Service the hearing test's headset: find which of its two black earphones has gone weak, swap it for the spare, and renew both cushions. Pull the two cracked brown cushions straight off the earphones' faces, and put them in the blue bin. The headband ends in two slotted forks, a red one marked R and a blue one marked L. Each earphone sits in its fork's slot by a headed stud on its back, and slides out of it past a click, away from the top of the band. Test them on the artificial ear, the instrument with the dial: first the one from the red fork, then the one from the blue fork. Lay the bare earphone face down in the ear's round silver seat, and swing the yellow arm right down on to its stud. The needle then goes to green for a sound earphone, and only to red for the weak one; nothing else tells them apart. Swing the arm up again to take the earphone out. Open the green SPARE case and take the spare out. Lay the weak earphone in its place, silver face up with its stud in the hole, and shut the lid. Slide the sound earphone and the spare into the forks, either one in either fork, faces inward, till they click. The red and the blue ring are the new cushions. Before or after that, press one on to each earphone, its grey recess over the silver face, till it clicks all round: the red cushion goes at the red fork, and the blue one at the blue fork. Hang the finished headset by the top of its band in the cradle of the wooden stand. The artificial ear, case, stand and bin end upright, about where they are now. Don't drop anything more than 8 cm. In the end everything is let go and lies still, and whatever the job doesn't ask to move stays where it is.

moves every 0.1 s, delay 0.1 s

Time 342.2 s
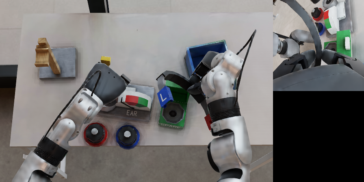C570 R535721333433561458509563577009e548686289 L485727332494599514578496563043e448700275

L495504508501498503490
L496504508501498503490
L496503508502498503490
L495503508502498503490
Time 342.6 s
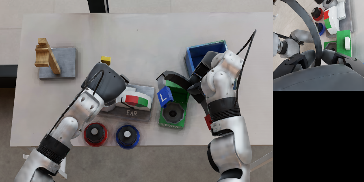C570 R535721333433561458509563577009e548686289 L484729334490599513577499564043e449700276

L496501507
L497499506
L498497505
L498496504
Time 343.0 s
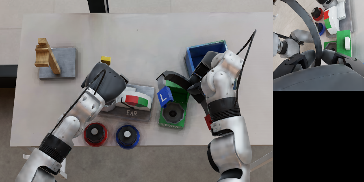C570 R535721333433561458509563577009e548686289 L483731334488598514577501564043e450700276

L499495504
L499495504
L498496503
L498498502
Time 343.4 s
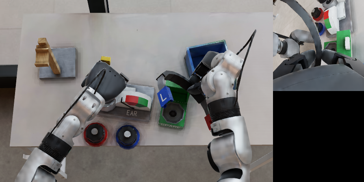C570 R535721333433561458509563577009e548686289 L483730335488598515577500564043e450700276

L499498501
hold
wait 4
L500500500501503500490
L500501500502506500490
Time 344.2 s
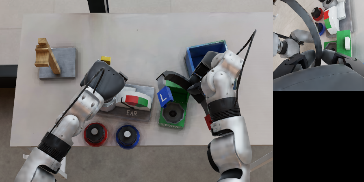C570 R535721333433561458509563577009e548686289 L483730335487598515576500565043e450700276

L500503500504510500490
L499506499504512500490
L499509499502509500490
L500510499501504500490
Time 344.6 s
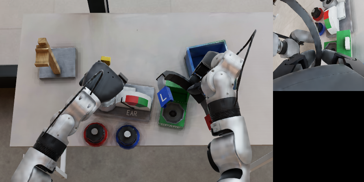C570 R535721333433561458509563577009e548686289 L482730336490597522583496555043e448699276

L501509499
L501506499
L500506498
L500505498
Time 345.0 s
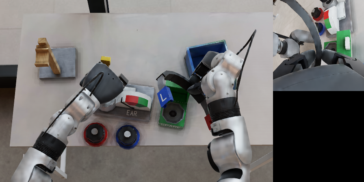C570 R535721333433561458509563577009e548686289 L483731336491597523584495554043e448699276

L500505498
L500505498
L500505498
L500503498
L500502499
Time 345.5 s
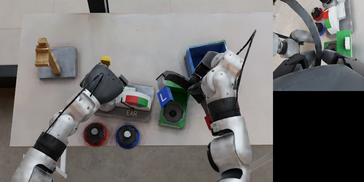C570 R535721333433561458509563577009e548686289 L483732336490597522584496555043e448699276

hold
L500501499
L500502499
L500503499
L500503500
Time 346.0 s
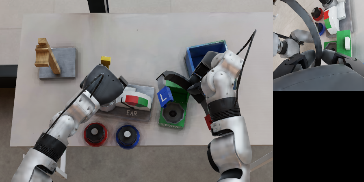C570 R535721333433561458509563577009e548686289 L483733335490597522584496554043e449699276

L500504500
L500504500
L500504499
L500504499
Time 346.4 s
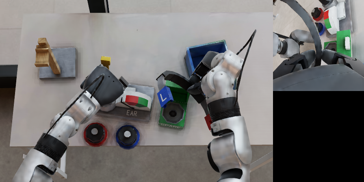C570 R535721333433561458509563577009e548686289 L483734335491597522584496554043e449700276

L500502500
hold
hold
hold
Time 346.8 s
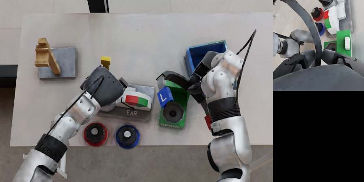C570 R535721333433561458509563577009e548686289 L483735335490597522584496555043e449700276

hold
L500500500500501500514
L500500500500501500513
L500500500500500501510
L500499500500500501507
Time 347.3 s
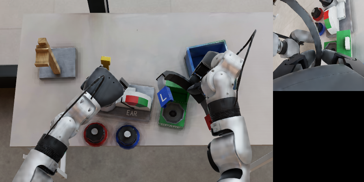C570 R535721333433561458509563577009e548686289 L483735335490597522584496554046e449700276

L500499501500500500506
L500499500500500500505
L500499500500500500505
L500500500500500500505
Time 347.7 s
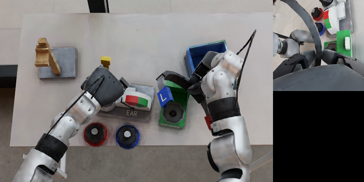C570 R535721333433561458509563577009e548686289 L483735335490597522584496554047e449700276

L500500500500500500505
L500491499500500500505
L500482498500500500505
L507465499500497496505
L513455500499493492505
L519448503499488487500
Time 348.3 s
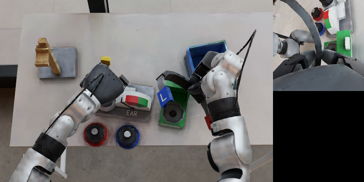C570 R535721333433561458509563577009e548686289 L484725335491597521582495557047e448699277

L521446505499485484500
L514454510499484483500
L504462515499483483500
L491477522498483484493
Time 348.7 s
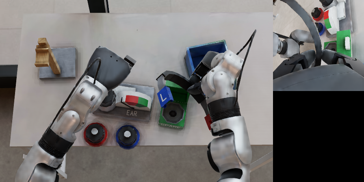C570 R535721333433561458509563577009e548686289 L489707339508597521566479572047e452697280

L484488524498484485493
L485496519498489489495
L488502515499492491492
L490505514500493492493
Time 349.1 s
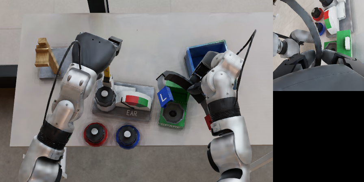C570 R535721333433561458509563577009e548686289 L484706345516596521553473580043e453695281

L491507513500494493495
L494504508500496496500
L498505504
L501507501
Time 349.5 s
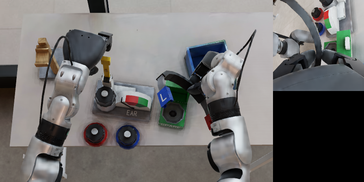C570 R535721333433561458509563577009e548686289 L481708348521595522546471584040e453695281

L501509501
L501511500
L502512499
L502512499
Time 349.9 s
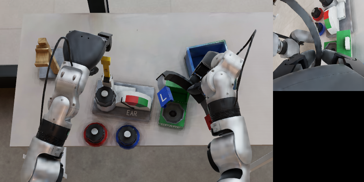C570 R535721333433561458509563577009e548686289 L481710349521595523546470584040e454696281

L501509499
L501506499
L501504499
L501504499
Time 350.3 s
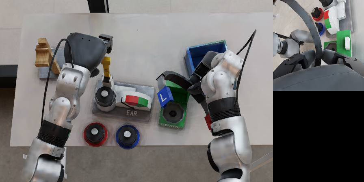C570 R535721333433561458509563577009e548686289 L482712348522595523546470584040e454696281

L501504499
L501504499
L500502500
hold
hold
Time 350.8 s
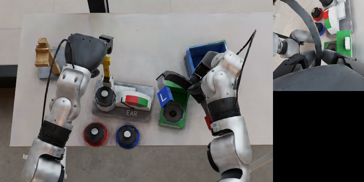C570 R535721333433561458509563577009e548686289 L482713348521595522546470584040e454697281

hold
hold
L499499493502500498500
L498499485504500497500
L497497476509501495500
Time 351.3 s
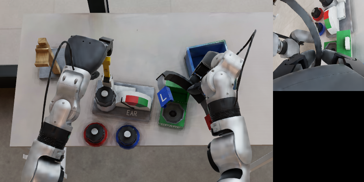C570 R535721333433561458509563577009e548686289 L482714346523595523546469583040e452699277

L496495472512501494500
L497498470514501492500
L497499470516501491500
L497505472517500491500
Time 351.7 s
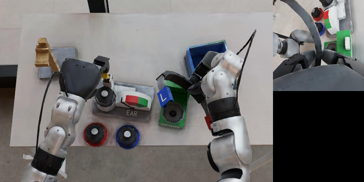C570 R535721333433561458509563577009e548686289 L480717335530589535543455578040e448707266

L497508475517500491500
L498513479516501492500
L499515483514501493500
L500513488510501495500
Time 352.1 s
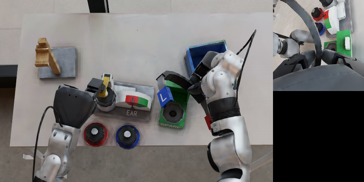C570 R535721333433561458509563577009e548686289 L479721327538577551537437568040e446712254

L500515491507501496500
L500515492506501496500
L500516493504501496500
L500514493503500497500
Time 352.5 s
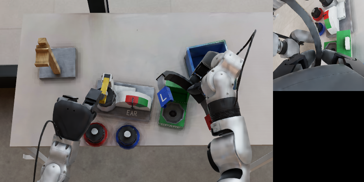C570 R535721333433561458509563577009e548686289 L478725325542570558535429561040e447713250

L500511495
L500510495501500499500
L500511495501500498500
L500512495501500498500
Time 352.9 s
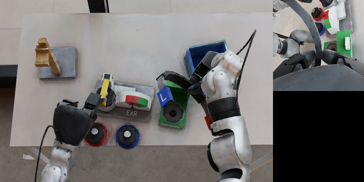C570 R535721333433561458509563577009e548686289 L478728324543567561533426558040e447714249

L500513495501500498500
L500510496
L500507496
L501505496
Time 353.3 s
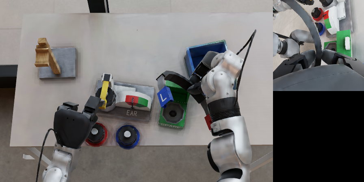C570 R535721333433561458509563577009e548686289 L478730323544565562532424557040e448714249

L501504497
L500504497
L500504497
L500503497
L500502499
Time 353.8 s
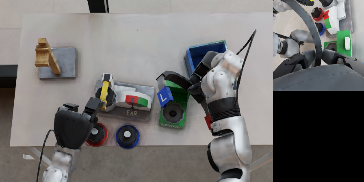C570 R535721333433561458509563577009e548686289 L478731323544565562532424557040e448714249

hold
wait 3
L504497505
L508494510
L510487514498500501500
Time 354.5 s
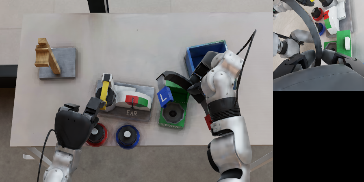C570 R535721333433561458509563577009e548686289 L480730324544565561531424557040e449714250

L509482515496500503500
L507473512493500505500
L505467510491500506500
L504462513490500507500
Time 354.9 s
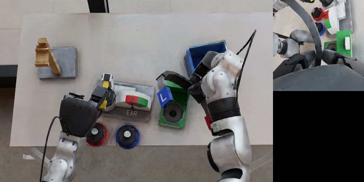C570 R535721333433561458509563577009e548686289 L482724328540574554536433565040e449713255

L504462517490500507500
L503469520488499507500
L502474522488499507500
L502479526488498507500
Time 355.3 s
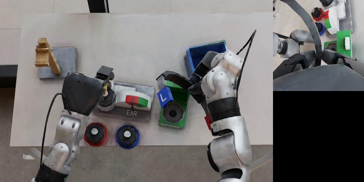C570 R535721333433561458509563577009e548686289 L485712335534584543543446572040e450708266

L501485528486498508500
L501490530486498508500
L502494531486498507500
L502499527488499506500
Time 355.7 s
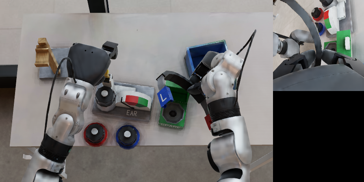C570 R535721333433561458509563577009e548686289 L486707346525592530546462580039e454699278

L501501523490499505500
L500502514494499503500
L499500507
L499488499
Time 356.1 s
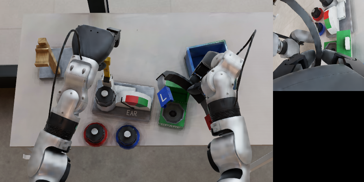C570 R535721333433561458509563577009e548686289 L486709351520596520546473584039e457693284

L500475496
L502480482502502500500
L502493471500502502500
L503497474
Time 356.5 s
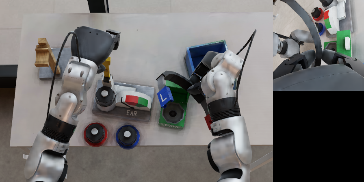C570 R535721333433561458509563577009e548686289 L486707343520597517548475584039e455696281

L504500475501502503500
L502507472500502504500
L502512468499502505500
L502506477500501504500
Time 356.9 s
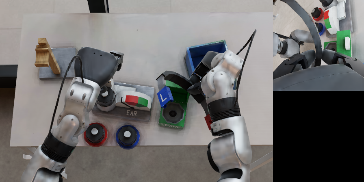C570 R535721333433561458509563577009e548686289 L487712334517598513551480583039e452701276

L503508479500501504500
L502515477499502504500
L502520473499502505500
L501512482500502504500
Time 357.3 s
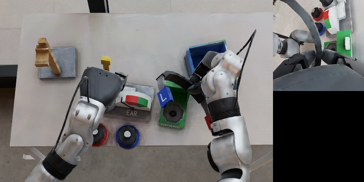C570 R535721333433561458509563577009e548686289 L489719324513599509554486583039e451706270

L502514485500502504513
L502521485499502505513
L502524483499502505509
L503519487500502504507
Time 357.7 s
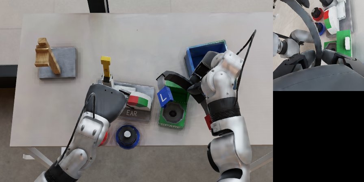C570 R535721333433561458509563577009e548686289 L489727317507600504557492582043e450709265

L503515491500501503515
L502512494500501503515
L501512495500501503512
L500510496500500502509
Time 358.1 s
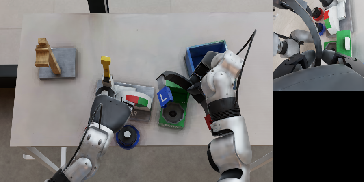C570 R535721333433561458509563577009e548686289 L490732314504600502559496581051e450711262

L500508497500500502507
L500506498500500502506
L500506498501500501506
L500506498501500501505
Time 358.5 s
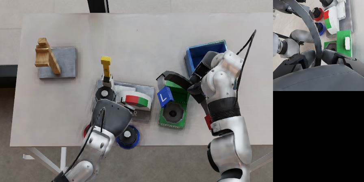C570 R535721333433561458509563577009e548686289 L490736312502600501560498580053e450711261

L500506498500500501505
L500503500501500501505
L500501501501500501505
L499499502501500501505
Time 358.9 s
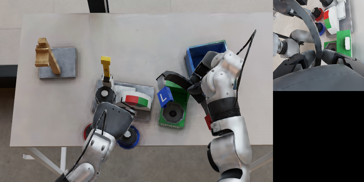C570 R535721333433561458509563577009e548686289 L490738311501600500560499580053e450712260

L499498502501500500505
L500498502501500500505
L500498502501500500505
L500498502501499500505
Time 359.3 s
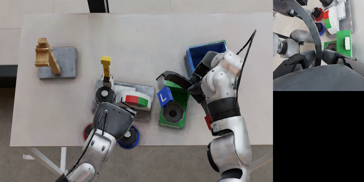C570 R535721333433561458509563577009e548686289 L490738311501600500560499580054e450712260

L499498502501499500505
L499498502501499500505
L500499501501500500505
hold
hold
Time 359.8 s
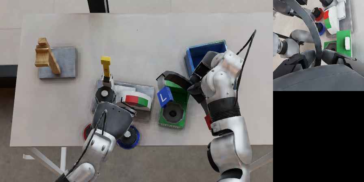C570 R535721333433561458509563577009e548686289 L490737312501600501560499580054e451712260

hold
L509505500
L515510500
L512511500
L508513500
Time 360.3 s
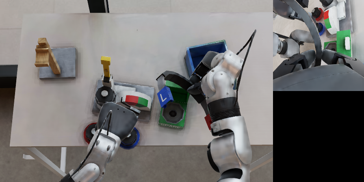C570 R535721333433561458509563577009e548686289 L494740312501600502560498580054e454713260

L507513499
L507514499
L504511499
L502510499
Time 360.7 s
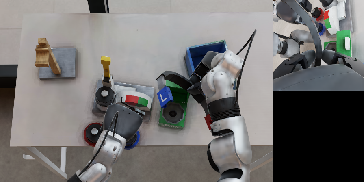C570 R535721333433561458509563577009e548686289 L496743312501600502560498580054e456713261

L501510499
L501511498
L501511497
L500511497
